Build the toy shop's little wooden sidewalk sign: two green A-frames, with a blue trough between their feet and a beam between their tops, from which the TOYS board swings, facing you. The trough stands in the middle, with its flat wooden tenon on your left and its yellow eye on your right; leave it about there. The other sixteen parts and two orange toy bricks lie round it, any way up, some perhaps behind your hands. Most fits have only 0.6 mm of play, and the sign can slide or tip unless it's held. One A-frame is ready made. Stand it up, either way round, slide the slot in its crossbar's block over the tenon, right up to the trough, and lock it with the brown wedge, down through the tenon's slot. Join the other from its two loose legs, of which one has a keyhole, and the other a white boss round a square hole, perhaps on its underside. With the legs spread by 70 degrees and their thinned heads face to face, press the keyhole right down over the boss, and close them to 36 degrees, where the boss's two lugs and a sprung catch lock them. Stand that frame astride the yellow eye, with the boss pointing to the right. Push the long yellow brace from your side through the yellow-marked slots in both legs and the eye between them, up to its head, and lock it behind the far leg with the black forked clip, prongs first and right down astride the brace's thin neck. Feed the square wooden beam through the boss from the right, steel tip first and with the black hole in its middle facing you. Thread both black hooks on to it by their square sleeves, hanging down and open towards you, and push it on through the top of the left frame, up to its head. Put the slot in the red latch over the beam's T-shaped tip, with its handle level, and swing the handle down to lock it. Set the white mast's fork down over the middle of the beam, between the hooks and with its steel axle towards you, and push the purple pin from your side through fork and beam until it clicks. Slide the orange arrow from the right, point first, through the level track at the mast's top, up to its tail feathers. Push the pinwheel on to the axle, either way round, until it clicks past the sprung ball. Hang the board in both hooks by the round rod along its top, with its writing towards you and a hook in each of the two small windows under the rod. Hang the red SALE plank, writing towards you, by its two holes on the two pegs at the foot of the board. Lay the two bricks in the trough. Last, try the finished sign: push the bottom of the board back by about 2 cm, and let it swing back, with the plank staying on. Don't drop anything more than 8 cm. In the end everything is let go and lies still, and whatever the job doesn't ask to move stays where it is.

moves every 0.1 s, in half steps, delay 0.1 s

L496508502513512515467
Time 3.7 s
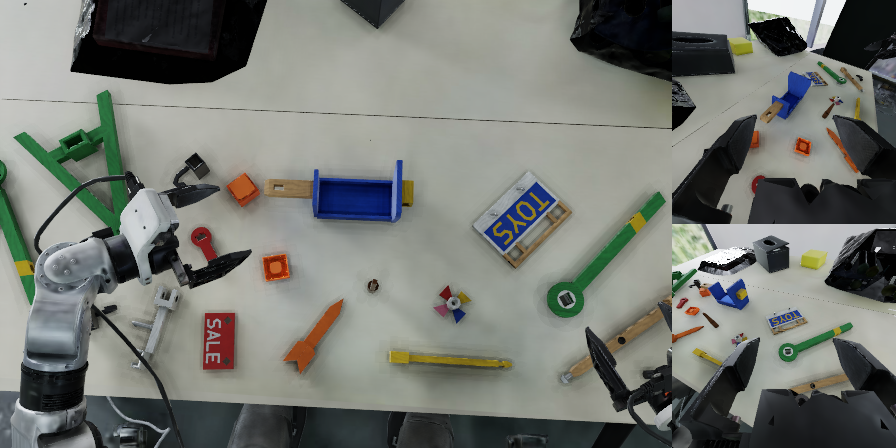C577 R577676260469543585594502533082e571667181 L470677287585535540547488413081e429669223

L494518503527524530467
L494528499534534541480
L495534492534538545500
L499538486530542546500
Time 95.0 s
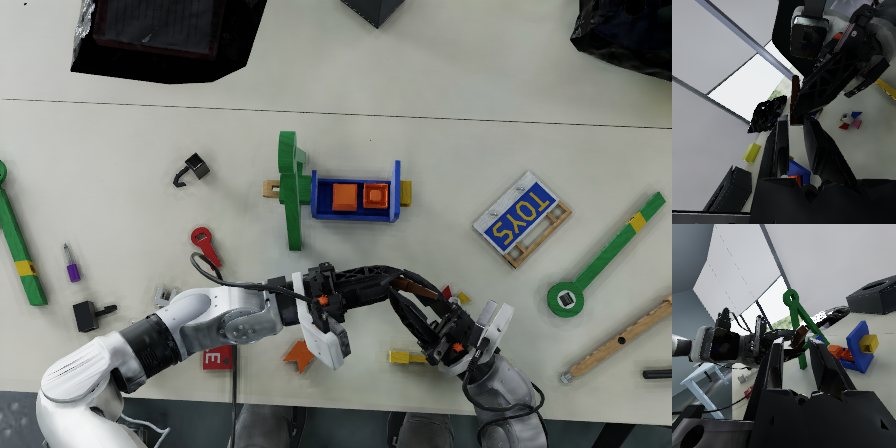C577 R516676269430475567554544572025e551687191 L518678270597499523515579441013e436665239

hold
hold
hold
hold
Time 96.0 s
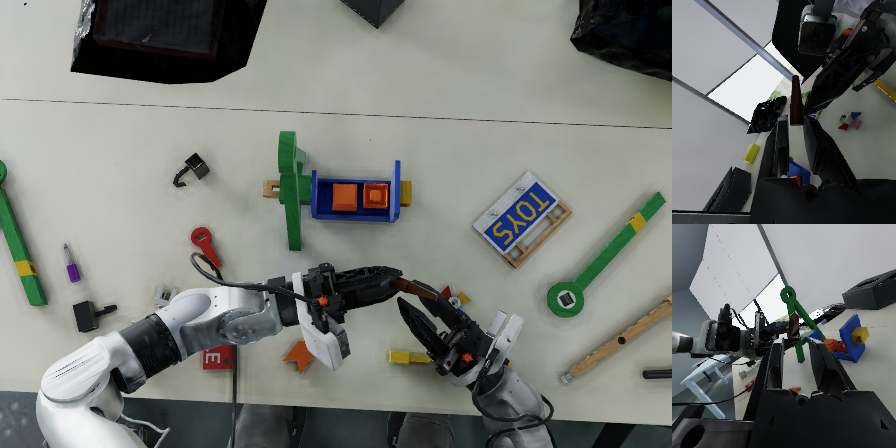C577 R520678265431477569555545570025e552685187 L518678270597499523515579440013e436665239

R532506471
R517500488
R504498498 L481498512521500510490
L464494523542502520490
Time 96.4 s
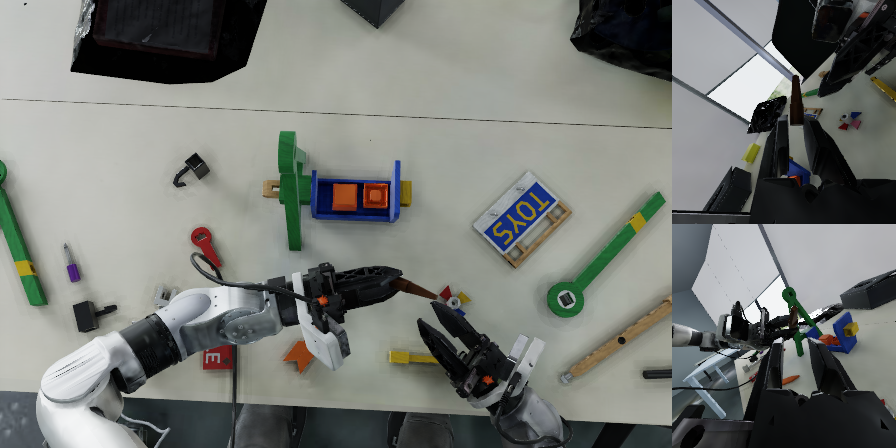C577 R524679260431476568555545571025e553683183 L518679271597500523514579441013e436664239

L450490528557504529490
L448486529559506531490
R497498508499508484500 L446488527557508533490
R494494519497518466500 L446490527557508535490
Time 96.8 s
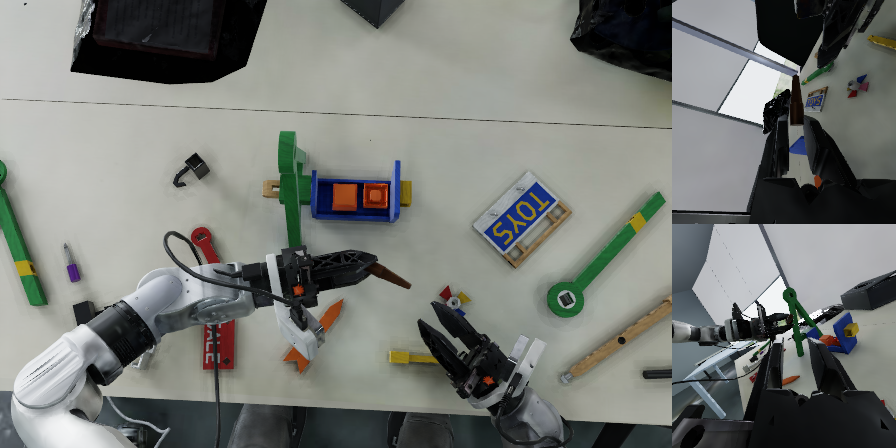C577 R525679260431476569555544570025e553683183 L510677275597509522499595468013e432658239

R485502535492530459500 L446494527555508537490
R480514546487540461500 L446496527554508539490
R485528558483548467500 L446498529552508542490
R491532563485552467500 L445502533552508544490
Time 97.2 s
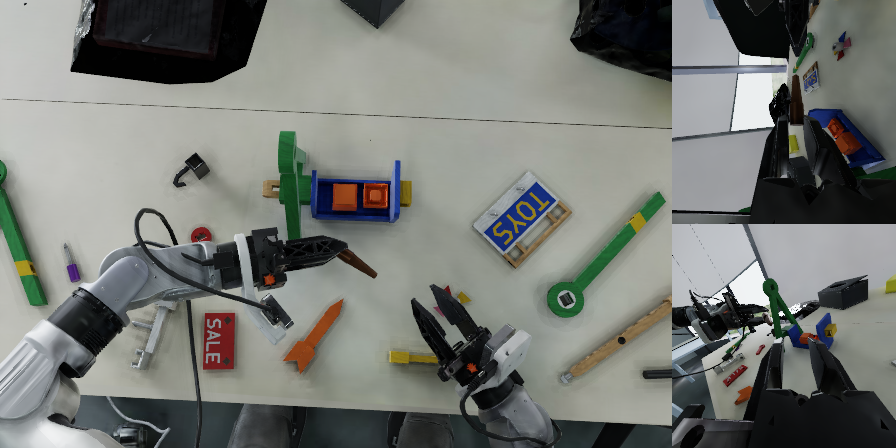C577 R523680267444494582576535555025e551683183 L501675279595523522477597500013e429651239

R496526569493554466500 L441506535550508546490
R498516570499552466500 L437508538548506548490
R487512561507552465500 L431508538547504550490
R487514535504532476500e462512529 L452504528531502533490e495486492
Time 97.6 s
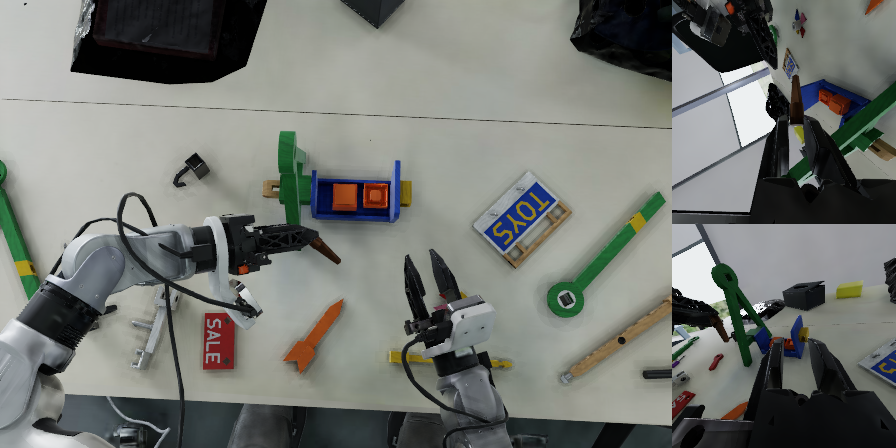C577 R523684280474505596595521524025e545688189 L492676283588541525453584528013e428646238

R483508512503512486500e491504513 L473500516516500517490e498496496
R490498501501502494500e515500507 L491496509506500503490e500502500
R481498518507518485500 L470500519518500519490
R479496516505516490500e486506523 L470502519518500519490e498490496
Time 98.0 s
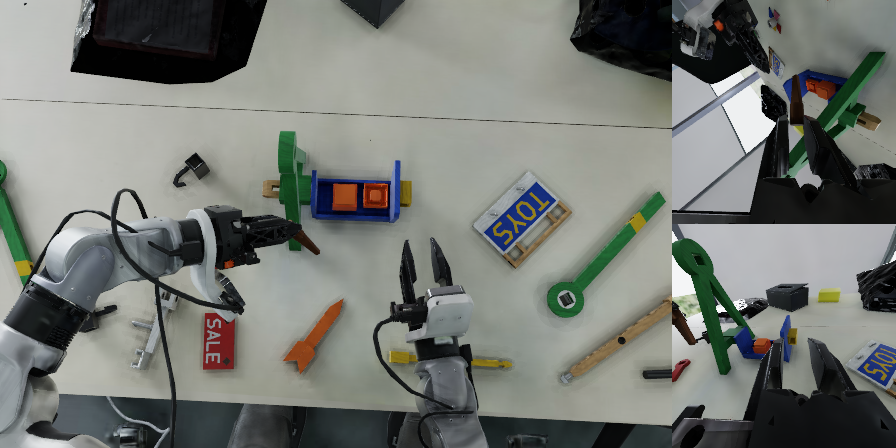C577 R523686283487506599599511512025e542689193 L488677285583548528445574538013e428644237

R481496512505510492500e496504520 L477500516513498513490e498492496
R481504510507510489500 L470498523520502520490
R483502512507508493500e496502520 L472496523520500518490e498490498
R480498506506502495500e504502518 L477498516513500515490e498492498
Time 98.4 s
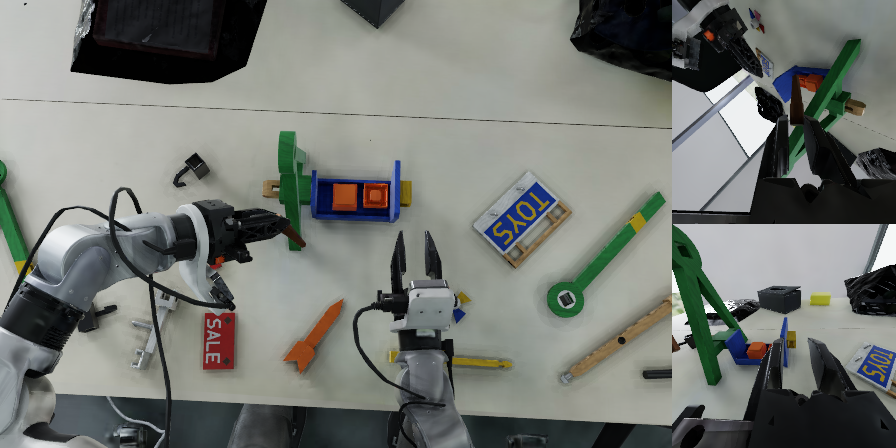C577 R521687286496504600600506503025e540690196 L484678288579553531439565545013e427643237

R479500510507508489500 L468500521520500522490
R478514526505506493500 L459500534533506535490
R481528538506504495500 L452496544544510546490
R490522525 L464492549548514546490
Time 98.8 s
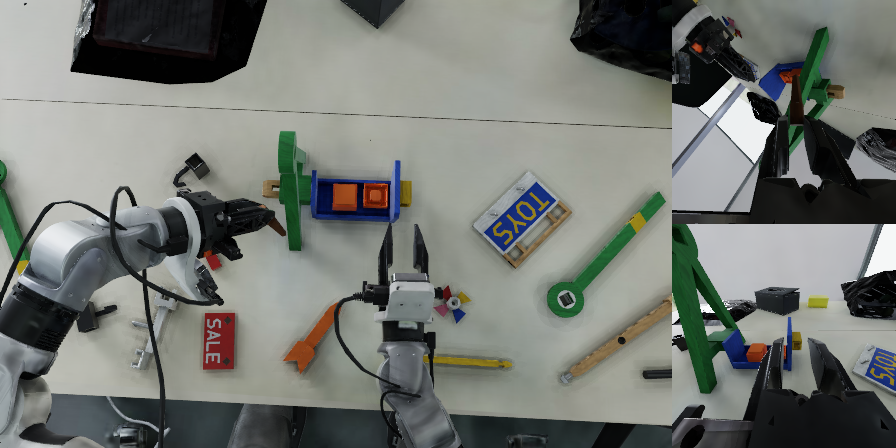C577 R518689289500502600600502500025e539690200 L480678291571560537431548555013e427642237

R495510512 L472490551550516546490
R494496503 L488494549544514538490
R492492503 L502498548537512531490
R490490503 L514510543524506518490
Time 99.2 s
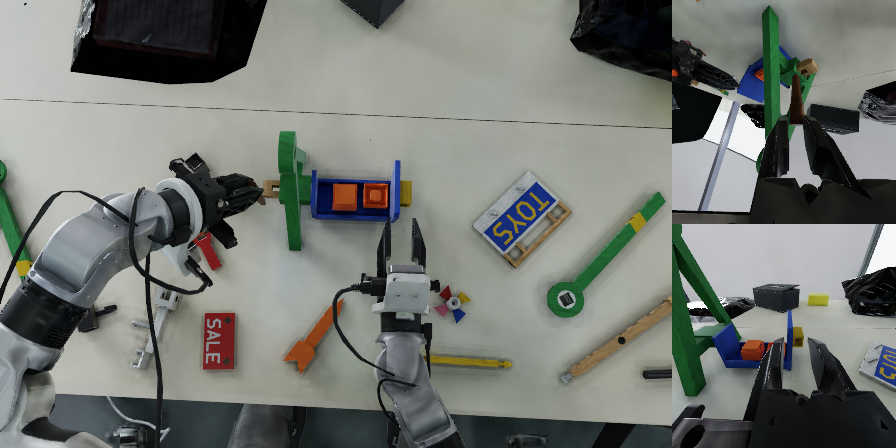C577 R518692291501502600600501499025e539690203 L477678298561565546430516570013e429641239

R490490501 L517518539513502511490
R490492501 L509514531506498503490
R494494501 L498508524506496503490
R496496500 L492498519506496503490
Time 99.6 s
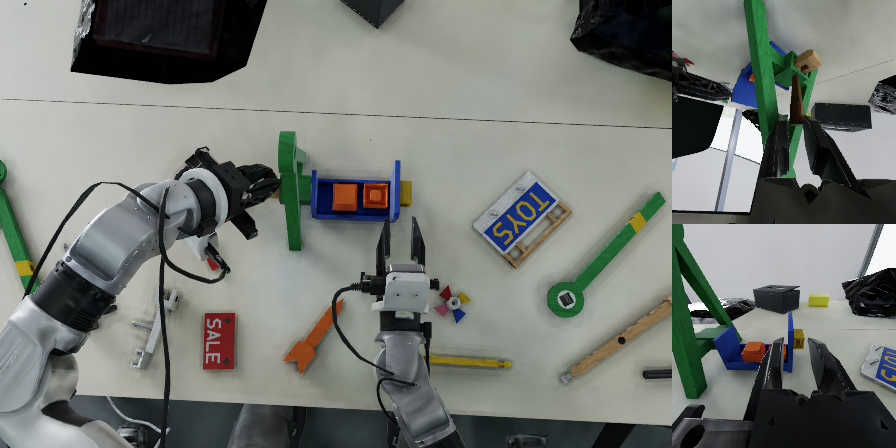C577 R518691292501501600600501499025e538690203 L482681301560565547433509574013e432643243

L495496512504496502490e502488502
L491496511e500488500
L493494509
L491496509
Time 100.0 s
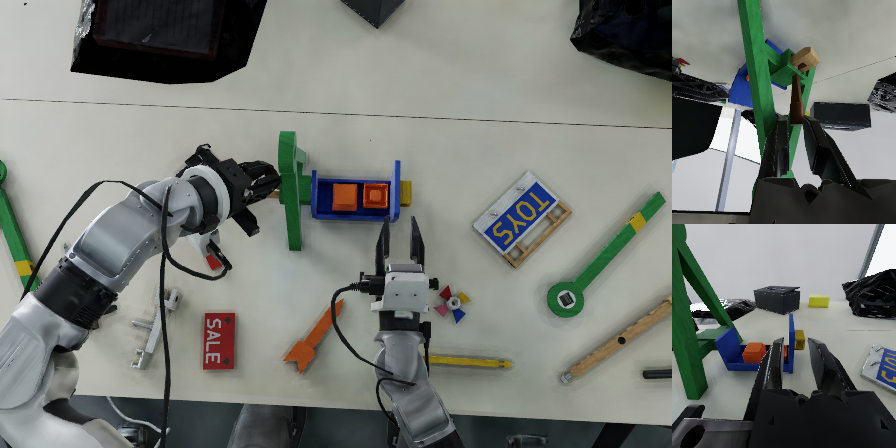C577 R518691292501501600600501499025e538690203 L482682302559565547433508574013e432643243

L491494511504496502490
L491494509
L495494507
L498494504
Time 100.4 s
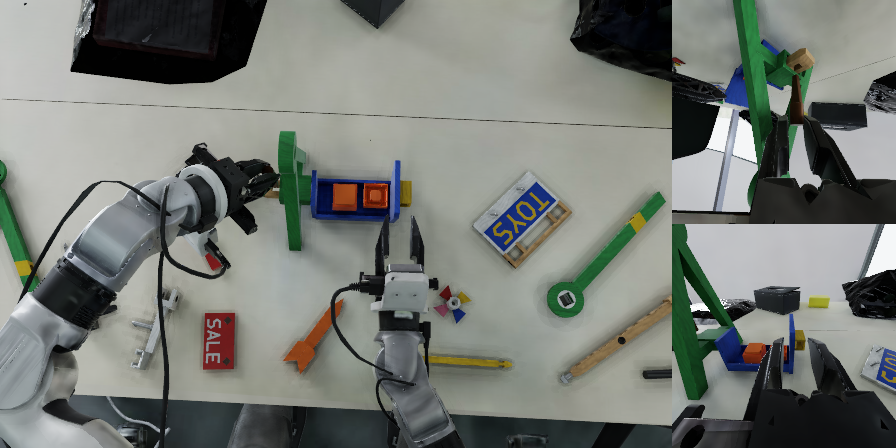C577 R518691292501500600600501499025e538690203 L481682303558565549431507572013e432643243

L500496502
hold
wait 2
R499500514
R499500514e505500516 Le500500500
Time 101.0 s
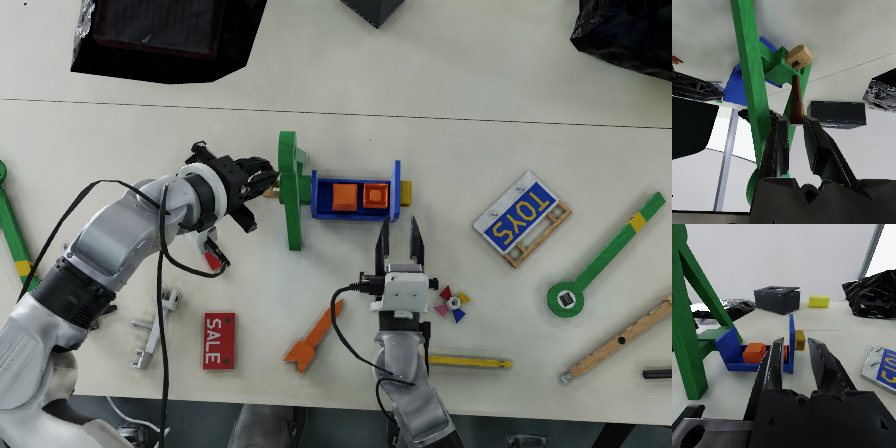C577 R517691292501500600600501499025e538690204 L481681303558565549431507572013e432642243

R498502524
R500508526
R501508530
R502508524
